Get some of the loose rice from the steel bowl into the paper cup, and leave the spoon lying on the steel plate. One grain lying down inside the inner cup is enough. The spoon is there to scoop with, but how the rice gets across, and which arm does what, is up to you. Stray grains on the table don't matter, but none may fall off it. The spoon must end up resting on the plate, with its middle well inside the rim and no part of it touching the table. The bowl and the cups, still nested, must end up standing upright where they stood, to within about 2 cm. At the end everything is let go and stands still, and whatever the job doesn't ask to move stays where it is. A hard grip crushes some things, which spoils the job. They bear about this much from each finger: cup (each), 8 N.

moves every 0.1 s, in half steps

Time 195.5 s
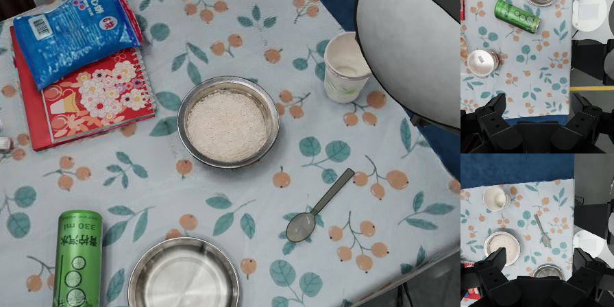C568 R535620317503600499544498410085e587535212 L423624259501600497543496410085e475535156

R493526492506494488494
R485554481513488475494
R487556482513488475495
R484574474518486469494
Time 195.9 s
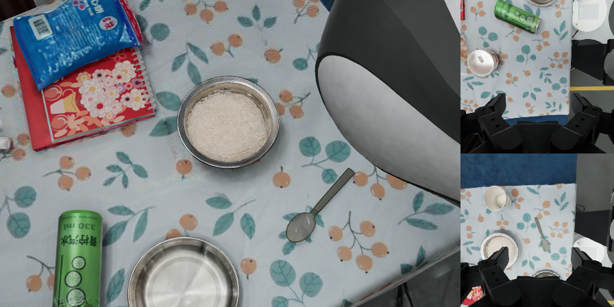C568 R533625315511599504549499413079e585536211 L423624259501600497543496410085e475535156

R484584474520486465494
R489570481517488471495
R485576477518488469495
R484582478522486466495
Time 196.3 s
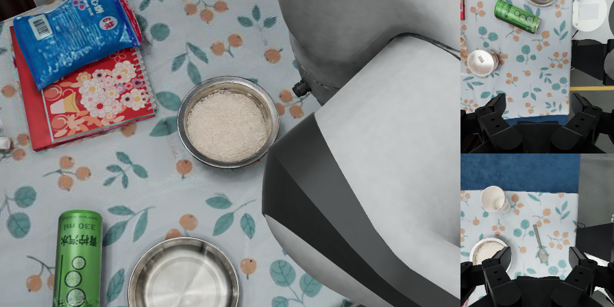C568 R530634312524596515555499416070e583535211 L423624259501600497543496410085e475535156

R486566484518488473494
R484576478519486472494
R482582477523484469494
R487568482519488476495
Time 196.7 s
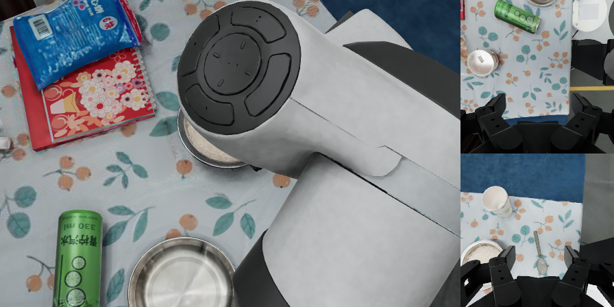C568 R528643309536589527561500421062e578534213 L423624259501600497543496410085e475535156

R482578477520488474494
R482582477522486471494
R488568485519488476495
R485578481519488476494
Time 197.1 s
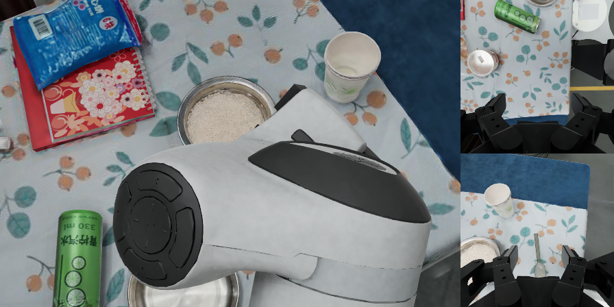C568 R525652305545580540567500425056e571532217 L423624259501600497543496410085e475535156

R482584482523486473494
R487570486517490480494
R479582480517488480494
R473584482521488477494
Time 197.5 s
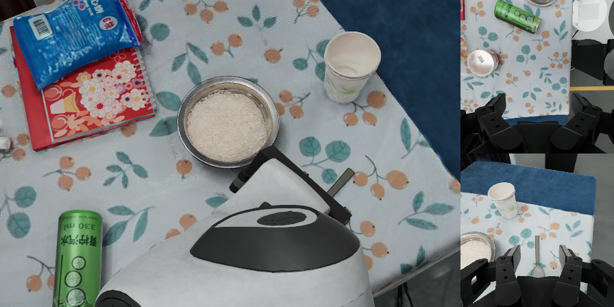C568 R524660303550570552572501430050e562530224 L423624259501600497543496410085e475535156

R478568486516492481494
R475578483505498489500
R479578489498502495500
R486574497500502496500
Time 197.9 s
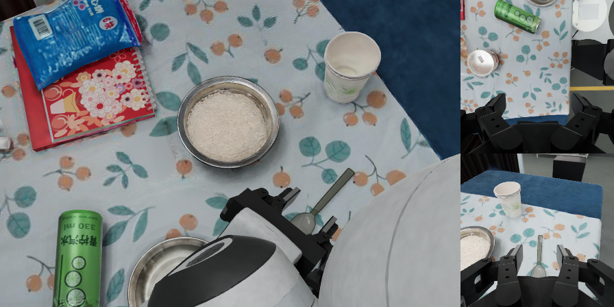C568 R522668302552558562576501435044e552530248 L423624259501600497543496410085e475535156

R491560495e463538650
R496556498e470536615
R498544504
R499532506
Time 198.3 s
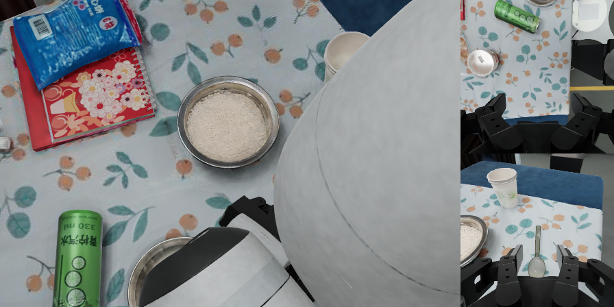C568 R522677302554559560575499434044e548535267 L423624259501600497543496410085e475535156

R499528506
R500526504
R500526504
R500528504
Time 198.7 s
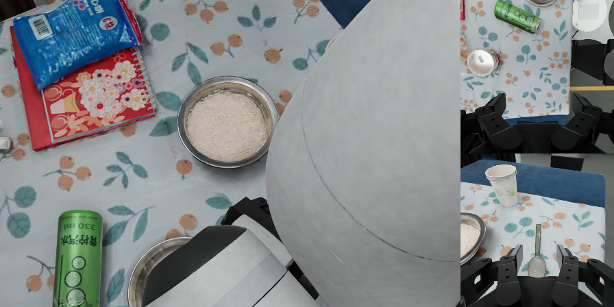C568 R523679302554559560575499434044e547536271 L423624259501600497543496410085e475535156

R500528504
R498524504
R497518501
R497514501
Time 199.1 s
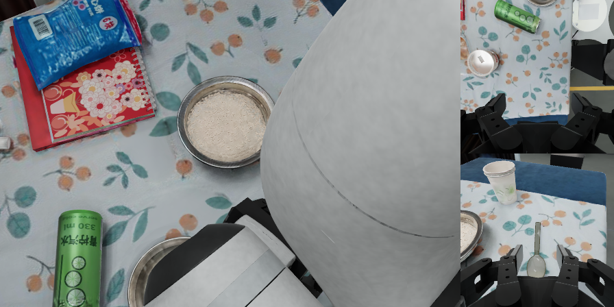C568 R523681303554559560575499434044e546538274 L423624259501600497543496410085e475535156

R496510503
R496510503
R496508503
R497510501
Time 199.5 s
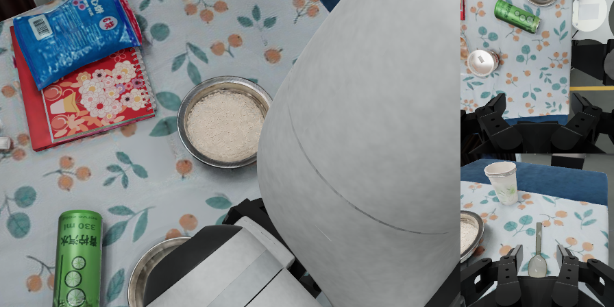C568 R523682303553559561575500434044e545539275 L423624259501600497543496410085e475535156

R498508499
R498506499
hold
hold
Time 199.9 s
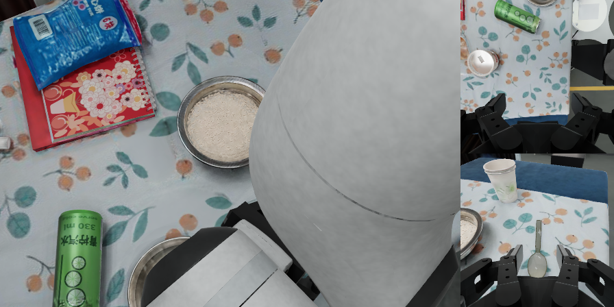C568 R523683303554559561575499434044e544540277 L423624259501600497543496410085e475535156

hold
R502496501
R502496501
R502496501
R502496501
R502496501
R502496501
R510508512500500500493
R519518523500502500493
R527528530500504500488
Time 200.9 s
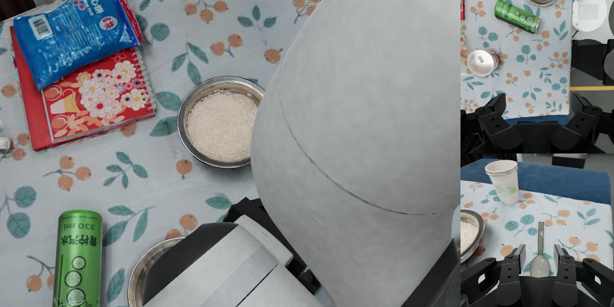C568 R523683305553558562575500434036e544540278 L423624259501600497543496410085e475535156

R531536527497506501494
R528540516496506500495
R522540509495506502500
R515536506495506502500
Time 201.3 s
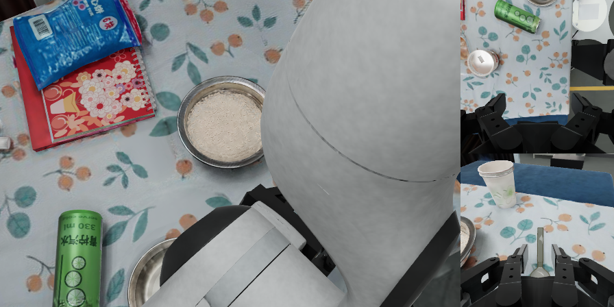C568 R528686309555557561574500433031e544542282 L423624259501600497543496410085e475535156

R511532505495504502500
R506526505495504502500
R504524505495504502500
R504524505496504503500
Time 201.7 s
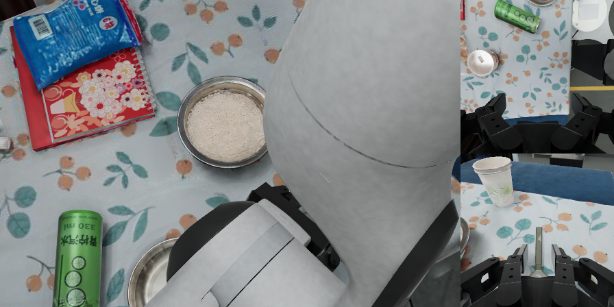C568 R529688310555557561574500433031e544543284 L423624259501600497543496410085e475535156

R506526505496504503500
R508528506495504502500
R505526503495504502490
R502522501495504502490
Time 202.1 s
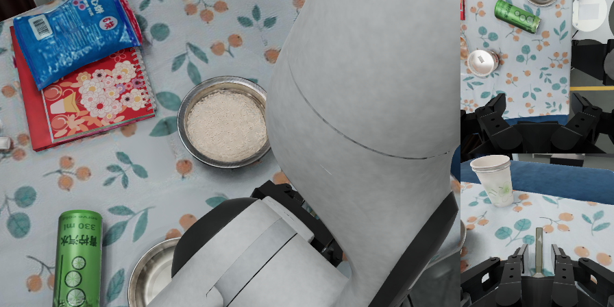C568 R530689312555557561574500433025e544544285 L423624259501600497543496410085e475535156

R501518498495504502491
R499516497495504502500
R501516498496504503500
R501516498496504503500
R501514498496504503500
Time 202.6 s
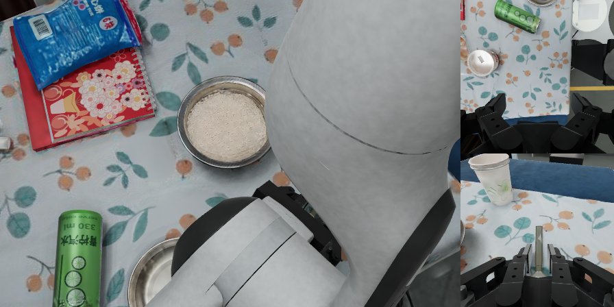C568 R530690311555557561574500432021e544545286 L423624259501600497543496410085e475535156

R501512498
R500508500
hold
R498500499499500502479
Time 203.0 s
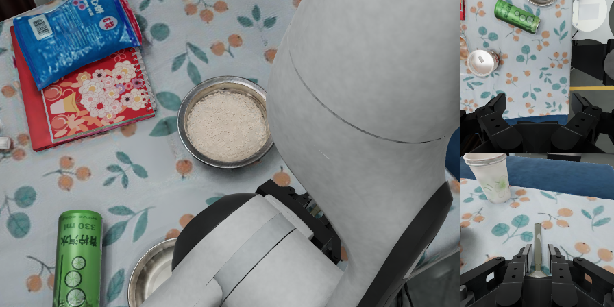C568 R530692312556558559573500431020e544546288 L423624259501600497543496410085e475535156

R498500499499498502479
R498500499499500502481
R499498497499500502493
R497498496499498502492
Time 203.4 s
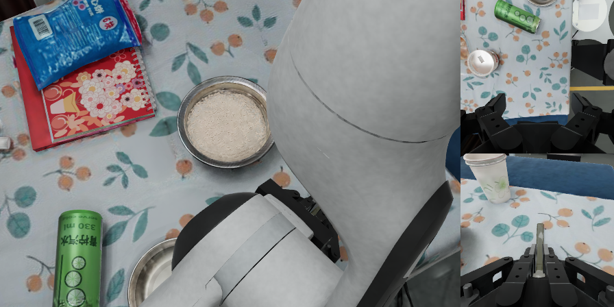C568 R530692312556558559573500431008e544546288 L423624259501600497543496410085e475535156

R497498496499498502492
R497498496
R497498496
R497498496
R497498496
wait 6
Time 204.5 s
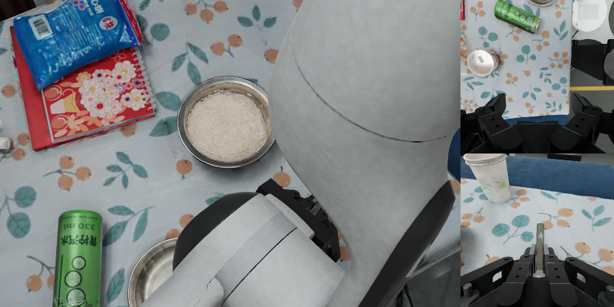C568 R530692312555559559573500432008e545546288 L423624259501600497543496410085e475535156

hold
hold
hold
hold
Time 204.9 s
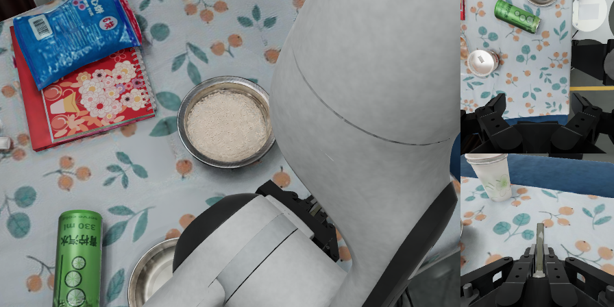C568 R529692311554559559573500432008e545545287 L423624259501600497543496410085e475535156

R504498500
R504498502
R504498502
R503470504
R500440504
R495422509498508499492
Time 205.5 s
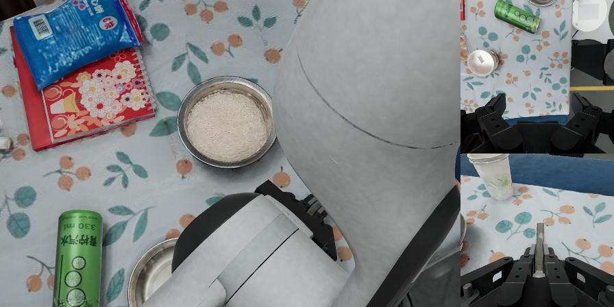C568 R528690310553561559573501432008e546543285 L423624259501600497543496410085e475535156

R498406517496514498492
R500416522491526504492
R502432521487534511492
R502448521485542517492
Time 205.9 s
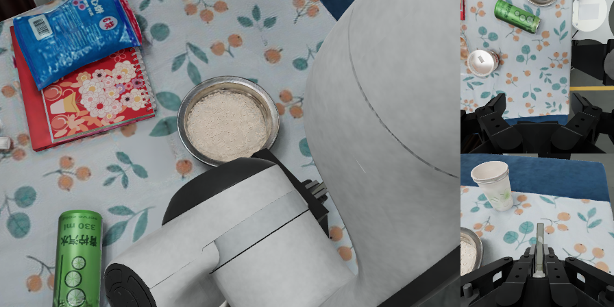C568 R526681312556567549565501424008e551536273 L423624259501600497543496410085e475535156

R499458520484546519492
R493464519483546520492
R485468517482546522492
R480470517484546523492
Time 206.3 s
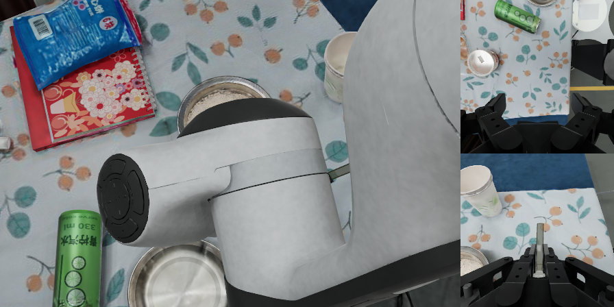C568 R525677314556577530546502411008e555532266 L423624259501600497543496410085e475535156

R480472517485548524492
R479472519487548525492
R477472518486546527492
R478472520488546528492
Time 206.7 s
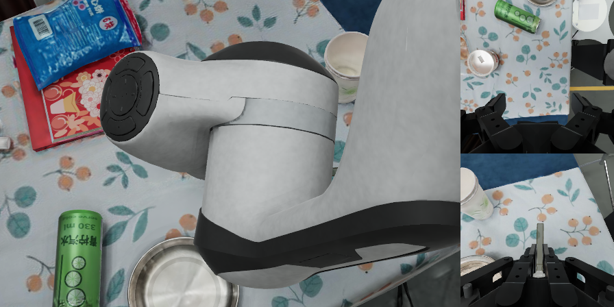C568 R521674316549586513523502403008e557531263 L423624259501600497543496410085e475535156

R478472520490546529492
R480472521493546530492
R479472519493546530492
R479472519496546529492
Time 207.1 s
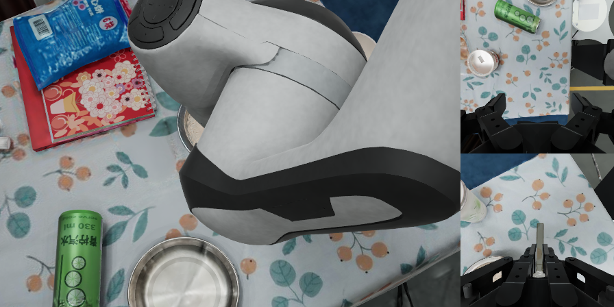C568 R517672319536593501499501400008e558530260 L423624259501600497543496410085e475535156

R479470519499544529492
R479472519501544530492
R480472517502544530492
R483474516505544530492
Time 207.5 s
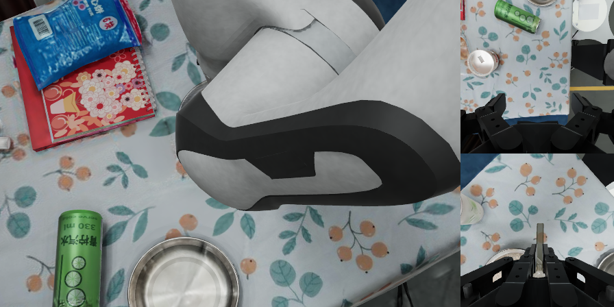C568 R513668323520598496475501403008e558530256 L423624259501600497543496410085e475535156

R486476513505544530492
R487476511508544529492
R486476509510544528492
R485476508511544526492
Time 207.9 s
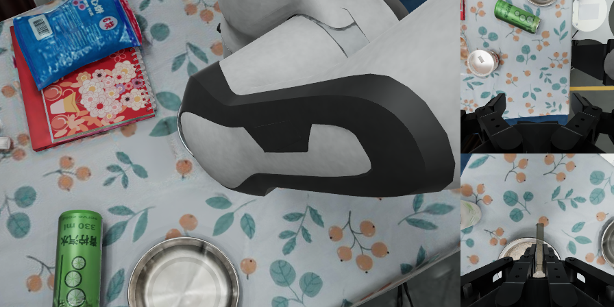C568 R510666326504600499454501411008e558529251 L423624259501600497543496410085e475535156

R483476507514546525492
R479474505514546525492
R476474503517548524492
R477476502517548524492
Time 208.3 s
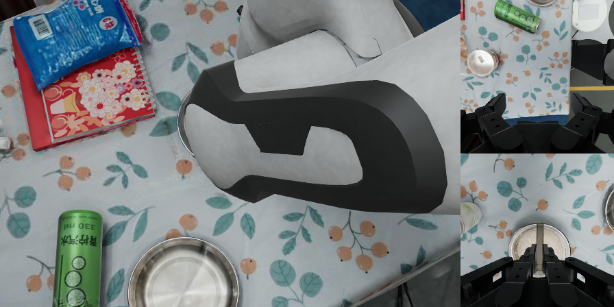C568 R507663330492599509435502424008e558529246 L423624259501600497543496410085e475535156

R477480502518548523492
R480486499519548521492
R481492497520550522492
R484502492512536515492
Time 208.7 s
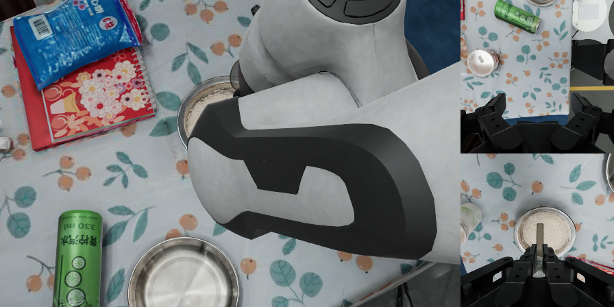C568 R505661332485596524419502441008e557529243 L423624259501600497543496410085e475535156

R487510486504522509492
R489516487497512505492
R489518495495508504492
R489522499495506504492
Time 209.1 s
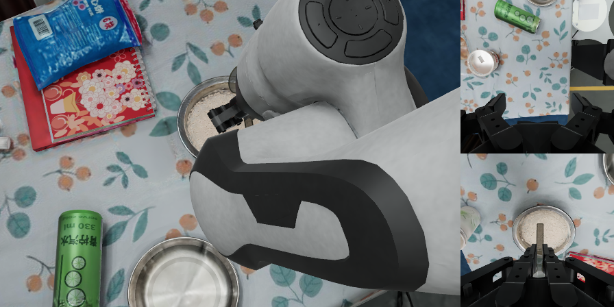C568 R505661332484595528416502446008e556529243 L423624259501600497543496410085e475535156

R489522499494504504492
R488520496492502503492
R489518495492502503492
R488514496493502501492
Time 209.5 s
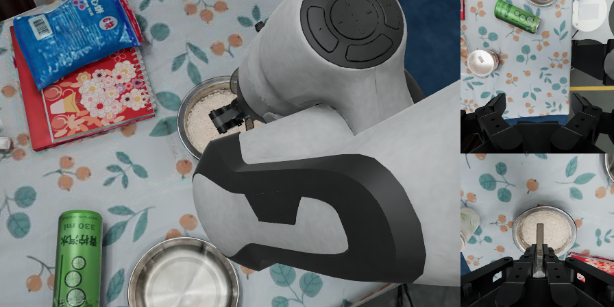C568 R505663332484595528416502446008e556529244 L423624259501600497543496410085e475535156

R488512496495502502492
R488510496495502502492
R488508496494502504492
R489506499
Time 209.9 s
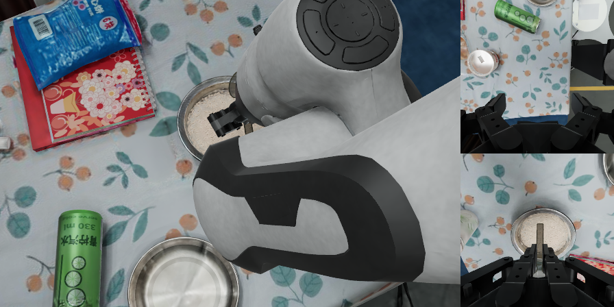C568 R504664331484595527415501447008e556529246 L423624259501600497543496410085e475535156

R490502502
R492500503
R496498503
hold
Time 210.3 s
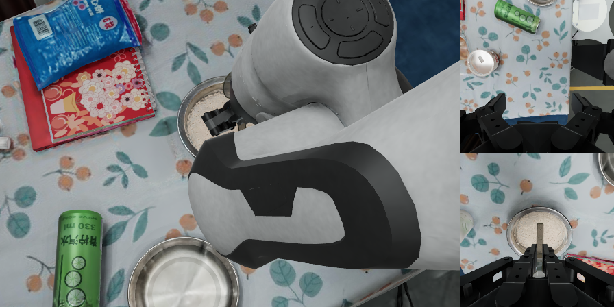C568 R503664331483595526415499447008e556529247 L423624259501600497543496410085e475535156

R504498502
R504498500
hold
hold
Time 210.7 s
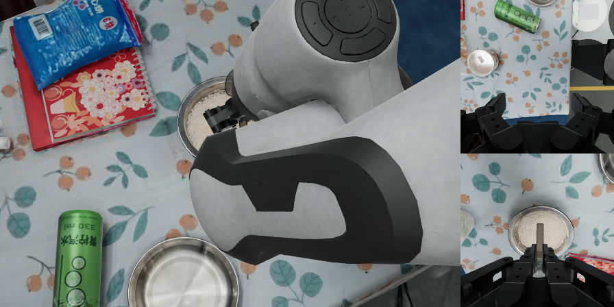C568 R503664332483595526415499447008e556529248 L423624259501600497543496410085e475535156

hold
hold
hold
hold
hold
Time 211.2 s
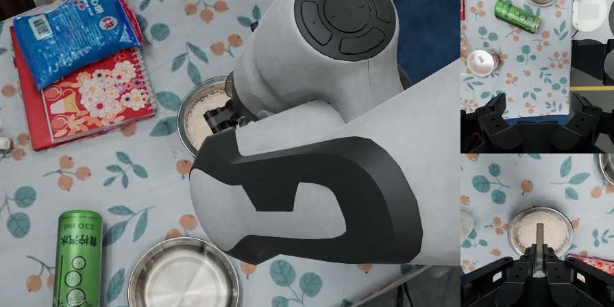C568 R503664331483595526415499447008e556529248 L423624259501600497543496410085e475535156

hold
hold
hold
hold
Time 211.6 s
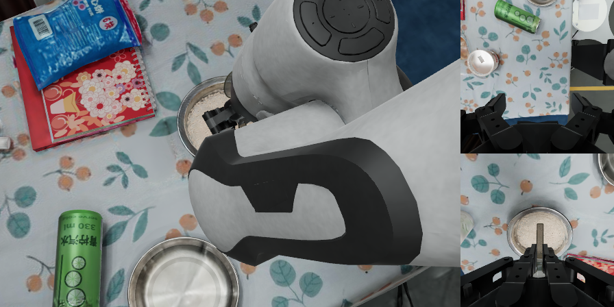C568 R503664331483595526415499447008e556529248 L423624259501600497543496410085e475535156

R503510499
R503520499501496498492
R504530497
R504538497
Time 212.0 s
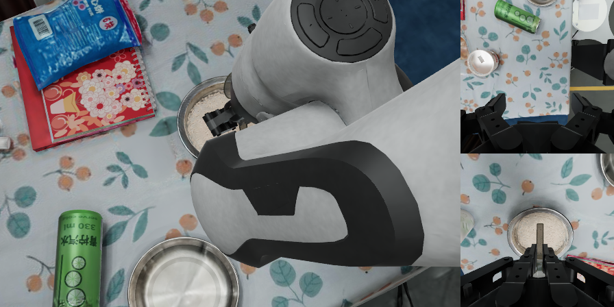C568 R503665331484595526416500446008e556529248 L423624259501600497543496410085e475535156

R503540495
R498540495
R495536493
R493528492499500506492
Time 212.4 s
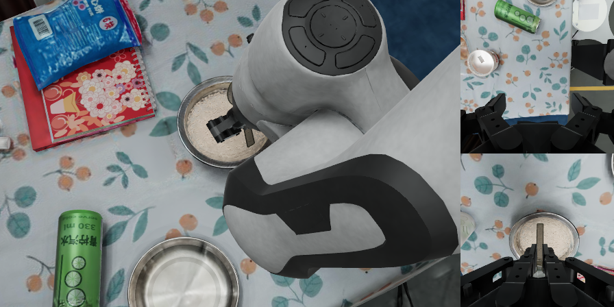C568 R504669332486596526417503445008e556529253 L423624259501600497543496410085e475535156

R490524493498500508492
R489514490498500508492
R485510490499502511492
R482506491499502511492
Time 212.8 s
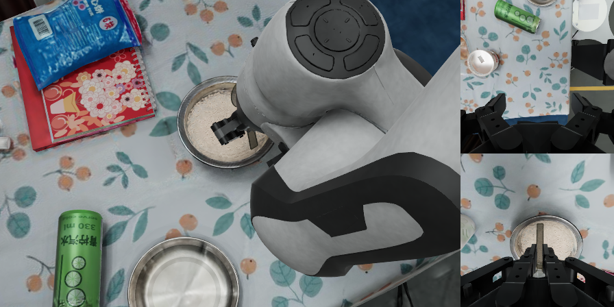C568 R506671332487596526416503445008e558530257 L423624259501600497543496410085e475535156

R483504489500500509492
R483506489498500508492
R488506489498500508492
R493506492
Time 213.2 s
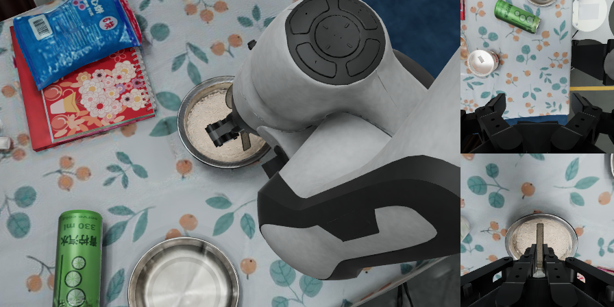C568 R503671331484595526416501445008e559530259 L423624259501600497543496410085e475535156

R498504495
R502504496
hold
hold
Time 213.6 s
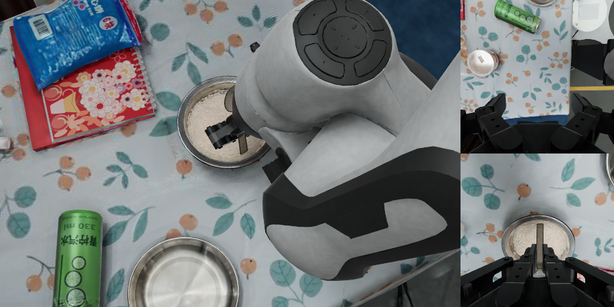C568 R503672330482595525416498445008e560530261 L423624259501600497543496410085e475535156

hold
hold
R504498502
R504498502
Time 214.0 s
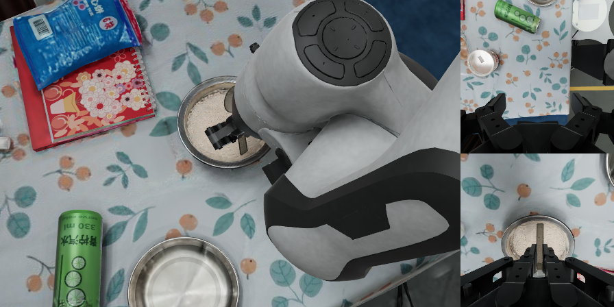C568 R503672330482595525416498445008e560530261 L423624259501600497543496410085e475535156

R504498502
R504498502
R504498502
R503498504498496495492
R503498508497492492492
R502500510497488489492
R499500511495486488492
R497502510496488491492
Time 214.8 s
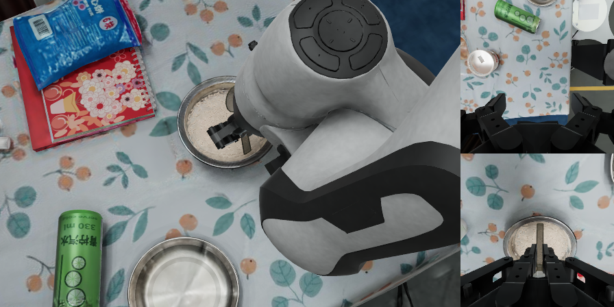C568 R504672331484596523418500443008e560530261 L423624259501600497543496410085e475535156

R495504509496490494492
R495508506496494495492
R490512502494498499492
R486510502493498501492
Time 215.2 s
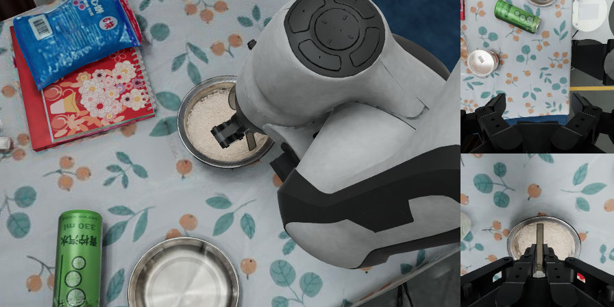C568 R505672332486596525420503440008e561530262 L423624259501600497543496410085e475535156

R487510500493498501492
R487510500491498500492
R487510498491500500492
R487510498491500500492
